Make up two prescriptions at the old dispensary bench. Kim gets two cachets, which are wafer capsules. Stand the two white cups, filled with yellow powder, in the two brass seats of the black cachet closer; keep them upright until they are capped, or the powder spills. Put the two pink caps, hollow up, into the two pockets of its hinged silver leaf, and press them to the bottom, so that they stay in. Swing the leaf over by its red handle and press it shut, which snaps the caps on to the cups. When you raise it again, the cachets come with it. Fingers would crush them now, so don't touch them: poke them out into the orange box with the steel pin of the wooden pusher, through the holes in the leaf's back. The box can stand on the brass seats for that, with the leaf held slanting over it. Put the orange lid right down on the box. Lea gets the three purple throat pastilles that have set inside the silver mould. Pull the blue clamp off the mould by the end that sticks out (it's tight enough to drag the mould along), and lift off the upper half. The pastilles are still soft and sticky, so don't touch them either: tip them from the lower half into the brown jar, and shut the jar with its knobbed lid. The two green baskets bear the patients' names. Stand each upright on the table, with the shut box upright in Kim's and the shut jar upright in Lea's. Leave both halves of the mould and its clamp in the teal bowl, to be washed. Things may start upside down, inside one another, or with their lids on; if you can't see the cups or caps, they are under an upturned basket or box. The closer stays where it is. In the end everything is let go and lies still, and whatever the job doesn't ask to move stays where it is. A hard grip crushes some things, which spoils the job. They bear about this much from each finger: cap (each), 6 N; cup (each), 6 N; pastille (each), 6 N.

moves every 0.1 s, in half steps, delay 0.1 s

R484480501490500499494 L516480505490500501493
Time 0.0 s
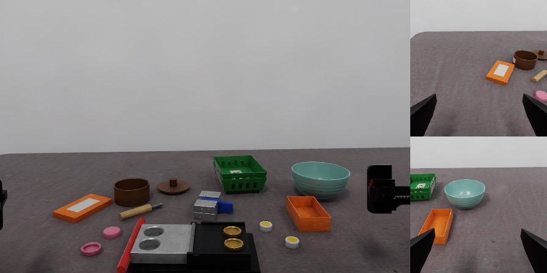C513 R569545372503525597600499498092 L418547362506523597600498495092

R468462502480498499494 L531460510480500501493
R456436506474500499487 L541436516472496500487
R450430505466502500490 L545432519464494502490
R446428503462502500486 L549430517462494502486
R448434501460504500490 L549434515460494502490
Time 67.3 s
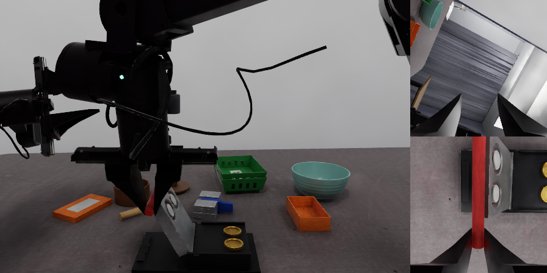C513 R476553361503597524600498497012 L453522401597491524481412543038

R472540502
R474544503
R476542503
R486536501
R492532502
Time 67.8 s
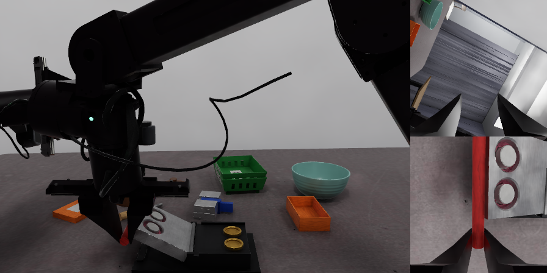C513 R470562361503597524600498497012 L453522401597491524481412543038

R492532502
R496524502
R498518502
R498516502
R500518502
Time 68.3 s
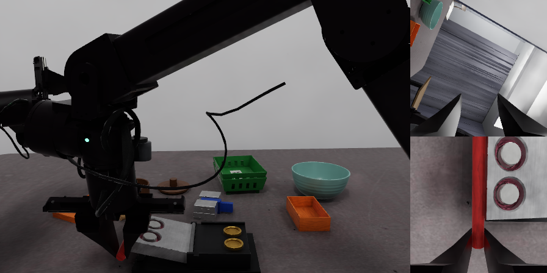C513 R469567361503597524600498497012 L453522401597491524481412543038

R500518502
R500518502
R500516502
R500512500
R502508502502500500517
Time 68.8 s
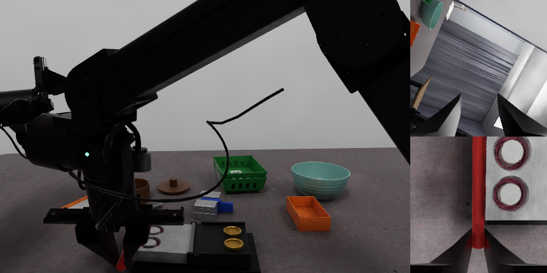C513 R469571361503597524600497497012 L453522401597491524481412543038

R502504502502500500517
R500500502500500498512
R496498500
R498500500
hold
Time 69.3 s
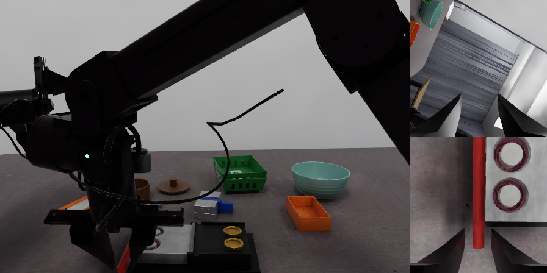C513 R469571362503597525600497497027 L453522401597491524481412543038

hold
hold
hold
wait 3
R500478496
R500458492
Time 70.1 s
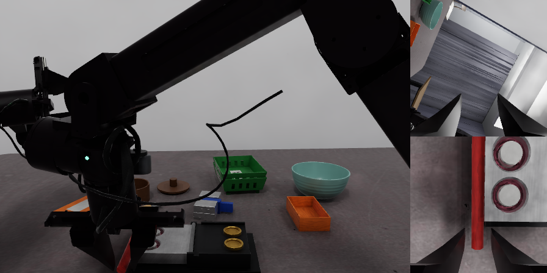C513 R469571362504597524600496497027 L453522401597491524481412543038

R516424501
R530398510
R549390521502500502507
R564398532500498500507
R580412539500498498509
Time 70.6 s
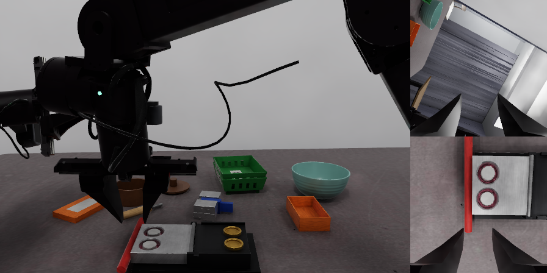C513 R476550365504597525600497497033 L453522401597491524481412543038

R586420543498498500506
R580442539498496500508
R570462532498496500506
R561472527
R537480518
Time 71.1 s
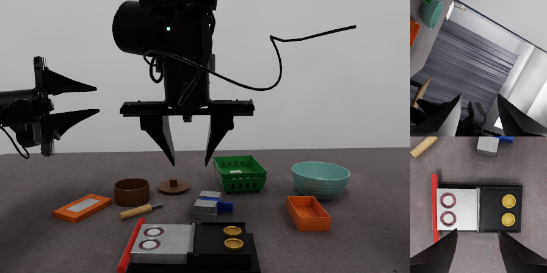C513 R494537375505597525600496497044 L453522401597491524481412543038

R541486520498496502506
R553490525498496502506
R562486536
R541486526
R537494524502496504506
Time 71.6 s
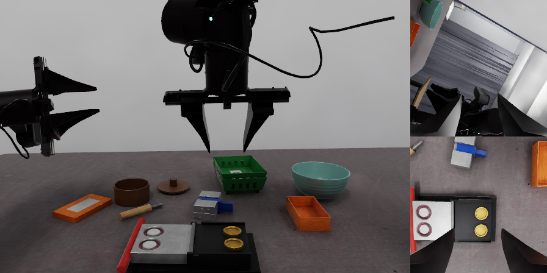C513 R506535381506597524600495498050 L453522401597491524481412543038

R546502529500496506506
R560502537
R539498526
R533506524502496504505
R542514530502496504505
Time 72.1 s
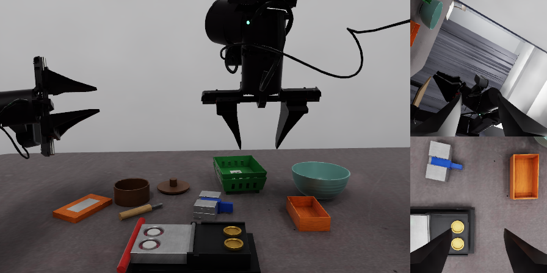C513 R518536388506597523600495498056 L453522401597491524481412543038

R556518539
R534508528504496506500
R529516524504496506510
R536526528504496506510
R548534537504498506505
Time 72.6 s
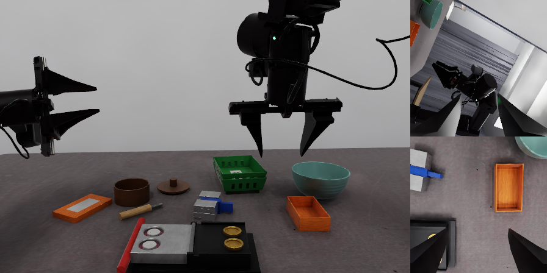C513 R530542394506597523600494499067 L453522401597491524481412543038

R528520528504496506500
R521526525504496506500
R523540525504496506500
R528546528504498504500
R521534525504496504500
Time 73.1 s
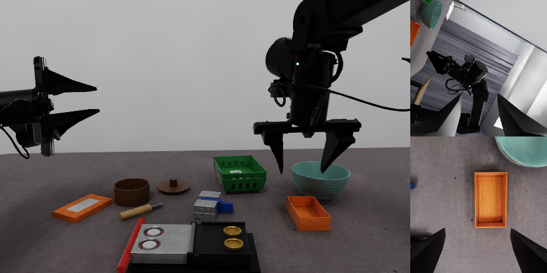C513 R541552400506597523600494499069 L453522401597491524481412543038

R509528521504496506500
R505526516504498506500
R503524512504498506500
R501518512504498506500
R499514512504498506500
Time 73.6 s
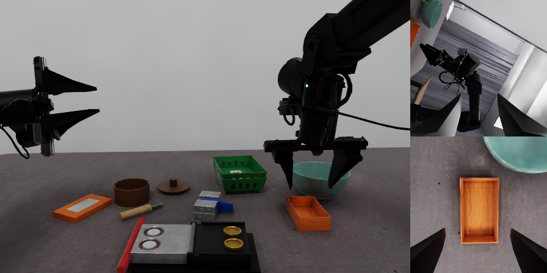C513 R544559402505597523600495500069 L453522401597491524481412543038

R497512510504498504500
R497512510
R497510510
R499510510
R498506508
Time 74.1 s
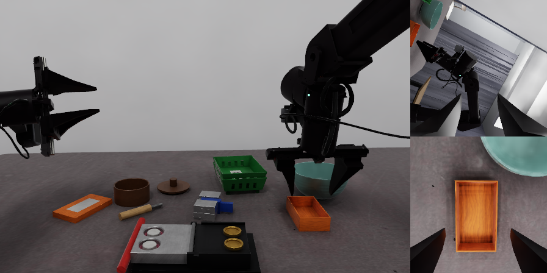C513 R545562403505597523600495501069 L453522401597491524481412543038

R496502506
R494498506
R496498504
R494498504
R496498504
